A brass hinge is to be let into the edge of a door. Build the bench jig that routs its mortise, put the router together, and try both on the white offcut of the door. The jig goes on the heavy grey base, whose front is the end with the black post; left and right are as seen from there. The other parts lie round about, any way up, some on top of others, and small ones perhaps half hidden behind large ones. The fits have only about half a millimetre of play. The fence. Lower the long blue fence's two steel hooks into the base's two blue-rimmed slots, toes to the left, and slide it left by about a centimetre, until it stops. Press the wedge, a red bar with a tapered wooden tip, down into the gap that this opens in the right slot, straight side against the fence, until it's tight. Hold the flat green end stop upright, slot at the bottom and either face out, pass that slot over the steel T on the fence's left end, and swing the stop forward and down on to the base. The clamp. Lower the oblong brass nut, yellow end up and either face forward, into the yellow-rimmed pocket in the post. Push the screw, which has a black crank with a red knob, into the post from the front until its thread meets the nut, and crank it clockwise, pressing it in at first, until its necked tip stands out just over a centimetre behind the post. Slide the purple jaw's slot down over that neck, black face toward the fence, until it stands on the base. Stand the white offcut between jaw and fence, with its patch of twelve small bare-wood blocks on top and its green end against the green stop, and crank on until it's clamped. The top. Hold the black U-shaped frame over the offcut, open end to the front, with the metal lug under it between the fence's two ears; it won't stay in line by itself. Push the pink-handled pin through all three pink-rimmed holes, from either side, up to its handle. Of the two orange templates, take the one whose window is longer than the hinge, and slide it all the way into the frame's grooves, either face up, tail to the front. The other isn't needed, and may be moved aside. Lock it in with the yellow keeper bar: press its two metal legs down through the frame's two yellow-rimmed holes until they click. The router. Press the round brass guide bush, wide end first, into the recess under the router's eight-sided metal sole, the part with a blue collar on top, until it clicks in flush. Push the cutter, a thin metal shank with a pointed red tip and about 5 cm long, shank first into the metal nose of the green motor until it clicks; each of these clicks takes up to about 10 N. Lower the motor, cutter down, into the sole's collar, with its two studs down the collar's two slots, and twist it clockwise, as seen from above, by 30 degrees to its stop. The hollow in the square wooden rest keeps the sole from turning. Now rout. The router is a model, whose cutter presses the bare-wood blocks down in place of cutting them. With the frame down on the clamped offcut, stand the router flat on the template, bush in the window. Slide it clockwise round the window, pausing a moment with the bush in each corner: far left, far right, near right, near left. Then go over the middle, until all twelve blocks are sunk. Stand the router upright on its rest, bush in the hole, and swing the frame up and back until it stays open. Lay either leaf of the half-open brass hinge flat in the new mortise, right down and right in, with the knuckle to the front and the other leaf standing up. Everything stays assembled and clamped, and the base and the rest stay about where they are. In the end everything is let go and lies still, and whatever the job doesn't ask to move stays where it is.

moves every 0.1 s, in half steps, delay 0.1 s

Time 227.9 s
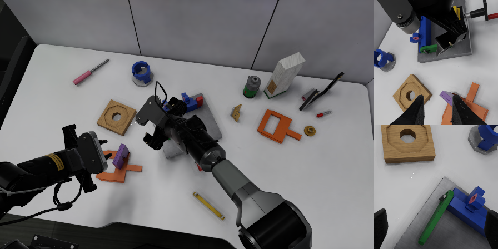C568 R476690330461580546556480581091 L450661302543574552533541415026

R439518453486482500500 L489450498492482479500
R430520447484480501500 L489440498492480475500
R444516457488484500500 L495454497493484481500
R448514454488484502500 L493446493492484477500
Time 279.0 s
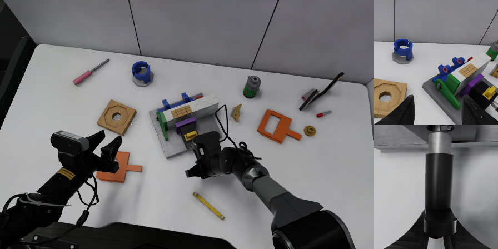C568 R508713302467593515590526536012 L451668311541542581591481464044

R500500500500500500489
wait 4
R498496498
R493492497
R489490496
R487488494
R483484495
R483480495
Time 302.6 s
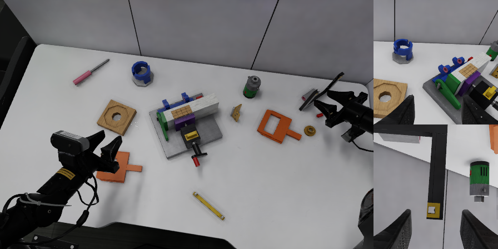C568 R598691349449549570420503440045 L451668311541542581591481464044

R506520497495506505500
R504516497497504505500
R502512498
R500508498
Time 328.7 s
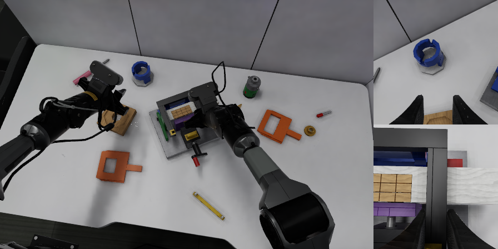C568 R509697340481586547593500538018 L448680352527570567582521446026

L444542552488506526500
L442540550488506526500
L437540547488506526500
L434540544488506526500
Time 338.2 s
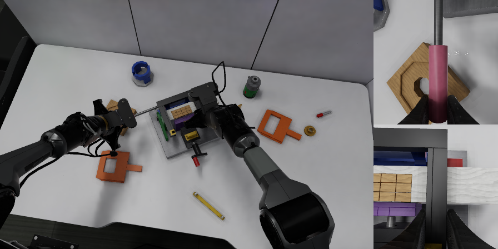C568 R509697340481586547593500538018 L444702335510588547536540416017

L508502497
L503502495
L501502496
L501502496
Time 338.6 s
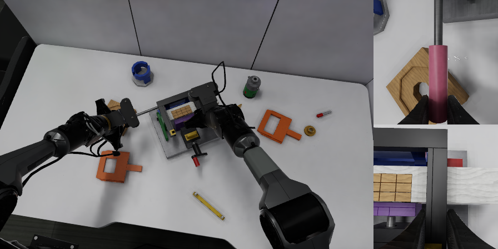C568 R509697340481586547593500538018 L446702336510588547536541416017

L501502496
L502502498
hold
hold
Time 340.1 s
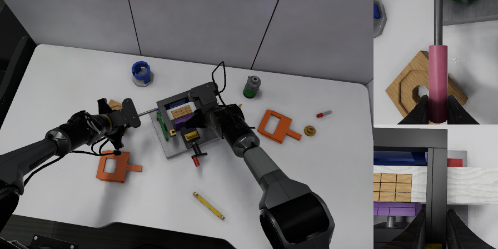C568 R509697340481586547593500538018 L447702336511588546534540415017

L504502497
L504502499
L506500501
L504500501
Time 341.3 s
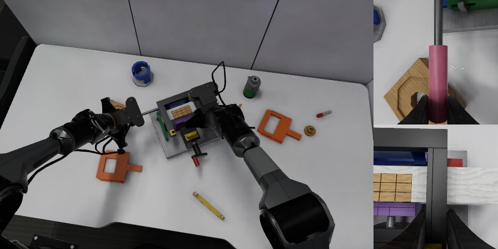C568 R509697340481586547593500538018 L449702336511588545535539415017

hold
hold
hold
L507500503
L511500504
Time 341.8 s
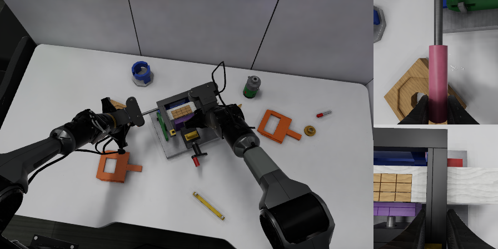C568 R509697340481586547593500538018 L450702337511588546535540415017

L513500504
L513500504
L515500506
L513500504
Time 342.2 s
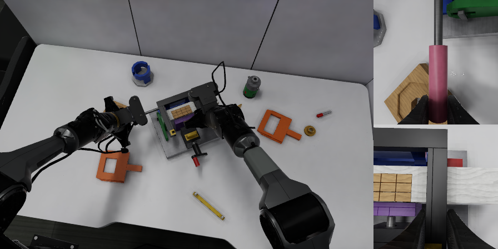C568 R509697340481586547593500538018 L452702337511588546535540415017

L513500504
L515500506
L513500506
L513500504
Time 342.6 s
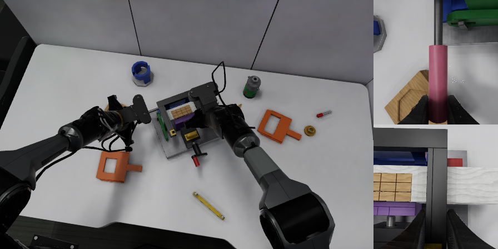C568 R509697340481586547593500538018 L454702338511588546535540415017

L515500504
L513500504
L513500504
L515500506
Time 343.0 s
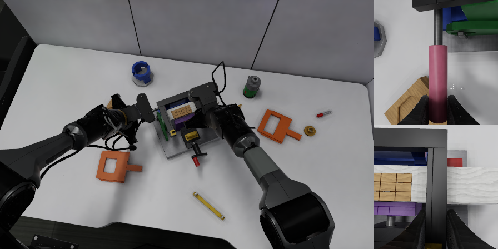C568 R510697340481586547593500538018 L456702339511588546535540415017

L513500506
L513500504
L513500504
L513500504
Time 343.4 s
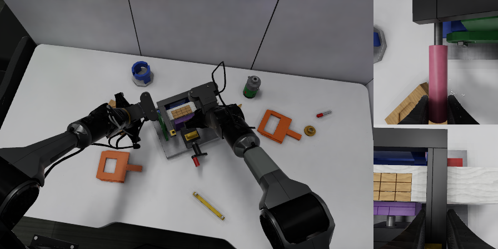C568 R510697340481586547592500538018 L459702340511588546534540415017

L515500506
L515500506
L513500504
L513500504
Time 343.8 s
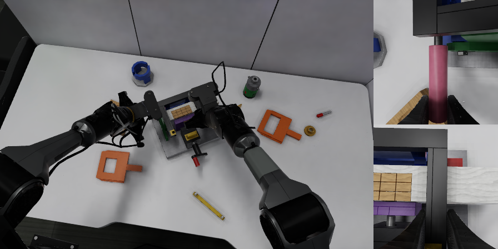C568 R510697340481586547593500538018 L461702341511588546534540415017

L515500506
L515500506
L515500506
L517500507
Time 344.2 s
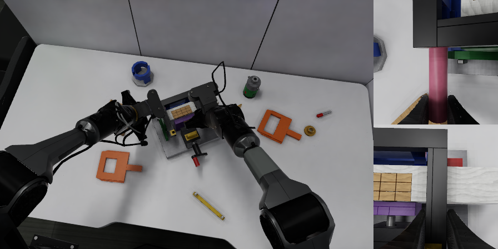C568 R510697340481586547593500538018 L463702342511588545534540415017

L515500506
L517500505
L500500500
L500500500
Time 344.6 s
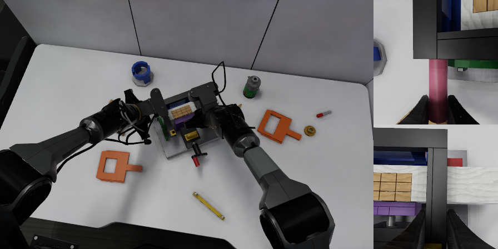C568 R510697340481586547593500538018 L465702343510589545534540415017

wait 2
R498498500
R496496501
R496496501 L500500498500500500514
R496496501 L500500498500500500509
R496496501 L500500500500500500506
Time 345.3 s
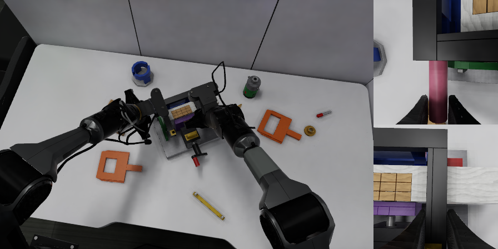C568 R510697340481586547593500538018 L465702343510589545534539415022

R496496501
R496496501
R496496501
R498498500
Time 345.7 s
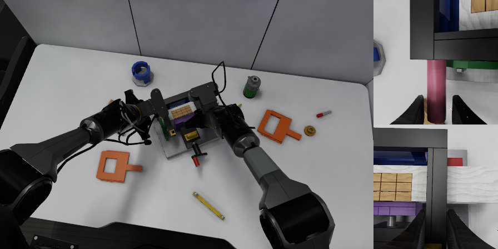C568 R509697340481587546593501537018 L465702342510589545534539415026

R500500502
R500500502500498500514 L489498498
R500500502500498500509 L479498495
R500498502502498500506 L472500491
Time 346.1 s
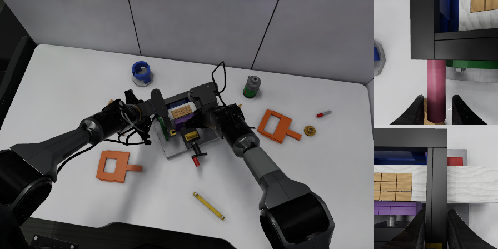C568 R509697340481587546593501537023 L465702342510589545534539415026

L468498491500498502500
R502486498 L470498493
R505476493 L473498494
R506470489 L477498496
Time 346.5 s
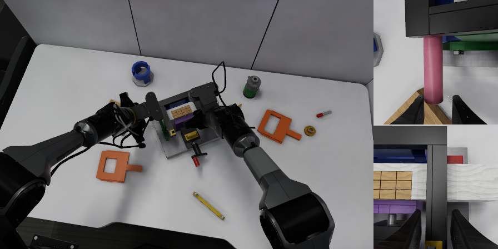C568 R510697339481587546593501537027 L461703340509589545533539414026

R504474489 L484496499
R506480489 L490496500502498500475
R506484487 L492496501502498500475
R506484487 L494496501500498500489
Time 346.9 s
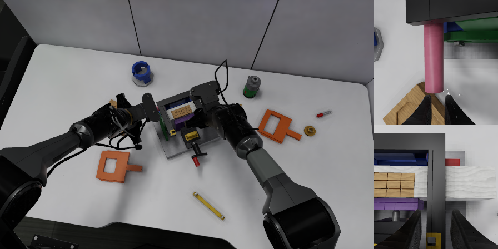C568 R510693339481586547593501537027 L459703339509589545533540414006

R506482487 L494496503
R506480487 L496496503
R506484487 L496496503
R504490489 L496498501
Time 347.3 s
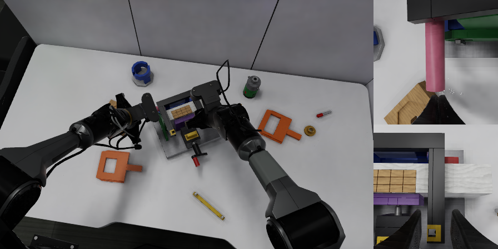C568 R511691337481586547593501537027 L458702340509589545533540415000

R505494493
R503496493
R503496493
R503496495
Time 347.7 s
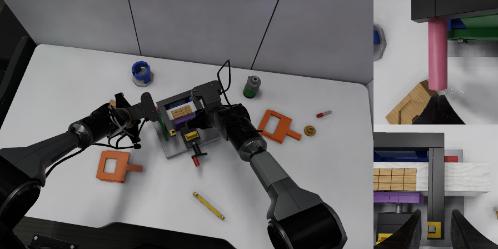C568 R511690337481586547593501537027 L458702340509589545534540415000

R502496498
R502498498
hold
L506500501
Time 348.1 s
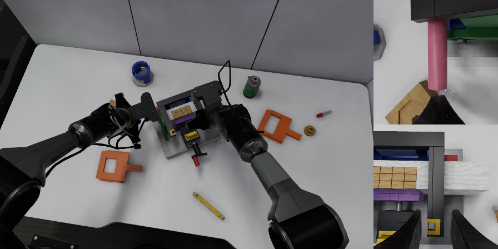C568 R511690336481586547593501537027 L458702340509589545534540415000

L512502502
L515502504
L515504504
L517508503
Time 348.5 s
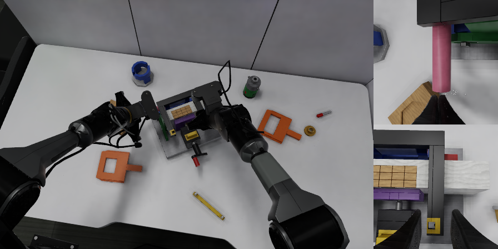C568 R511690336481586547593500538027 L459701341509588546534540415000

L516510501
L518512501
L516510501
L514510500
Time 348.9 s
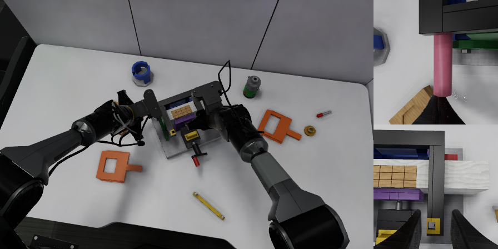C568 R511690336481586547593500538027 L460701341509589546535540415000

L510510498
L510510498
L508510499
L508510499
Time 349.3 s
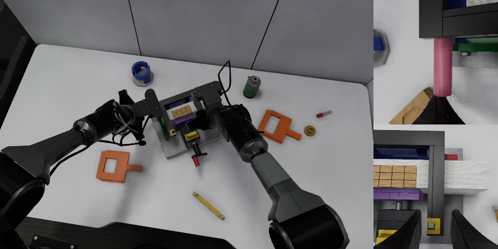C568 R511690336481586547593500538027 L461701342509589546535540415000

L508508497
L506504499
hold
hold
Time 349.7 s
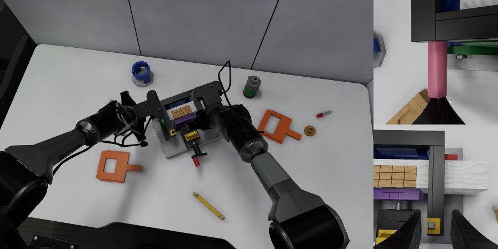C568 R511690336481586547593500538027 L462702341509589545535540415000

hold
R527496506499494492500 L492498499502502498500
R557492511498488486500 L486498498
R579488513495482483500 L482486491
R586484516495478481500 L481472485
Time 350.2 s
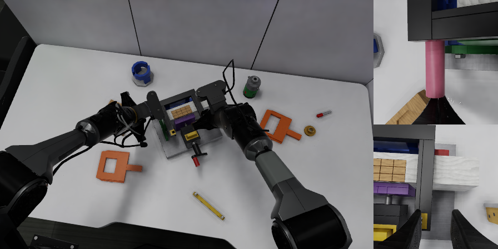C568 R517690337483588545591497541027 L461703341509589545534539414000

R571482512497478484500 L484468487
R570494508496478487500 L485468484
R572506508494480487500 L483470481500498498500
R579514509491480485500 L480470477
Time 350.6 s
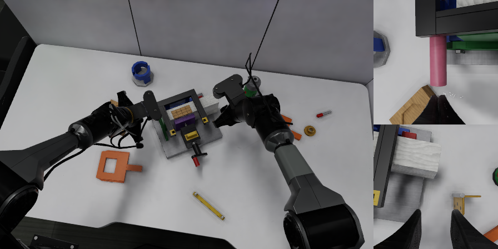C568 R530688339485590541585490552027 L460698339511588546534540415000

R582524506490480488500 L481452469503502495500
R582536502486480488500 L481436461507506491500
R579540499486480490500 L484424456510508488500
R551530500489486494500 L489444469507506491500
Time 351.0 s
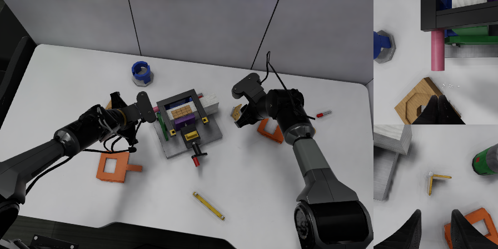C568 R544691340488593535579487561027 L459690334514587548534541415000

R550528498489486496500 L489446469508506488500
R558530496489484496500 L487440462510506486500
R570536492489480496500 L484428452513508484500
R554528493491486497500 L489446469512506488500
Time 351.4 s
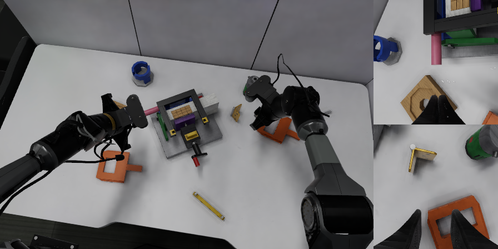C568 R554695339488595530573488567027 L458680329522583551533543416000

R553528491489486498500 L488448467514506487500
R559530488490484500500 L485446458514506486500
R567534487488478500500 L481434446517508483500
R551528487490486500500 L486450464514506487500
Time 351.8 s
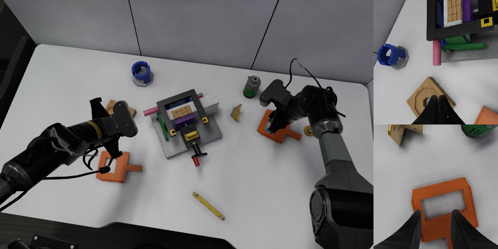C568 R565699338487596525567490574027 L456671322530578556533546418000

R552528485492484501500 L485454462516508487500
R556530480492482503500 L482452452518508485500
R561532479492478503500 L479446445519508483500
R550528481492484503500 L483458460516506487500
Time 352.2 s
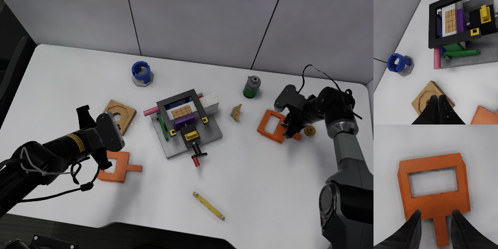C568 R575702335485597521560492580027 L454663314538570560533550420000

R540524483492486503500 L484466466514504487500
R534520484493488505500 L484474468514504489500
R528518485495488505500 L484476468514504489500
R526518484495490505500 L485480474513502492500
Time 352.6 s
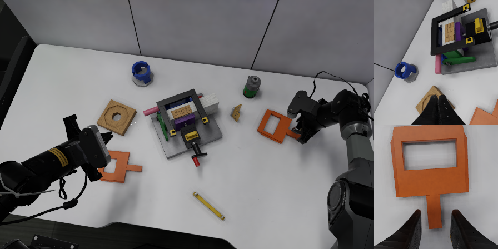C568 R583705333482597517554495584027 L452657308545563563533554423000

R520516486495490505500 L488482480511502492500
R514516489495492505500 L489484484509500492500
R513514492497494505500 L489486486507500495500
R511514492496494503500 L490488488507500495500
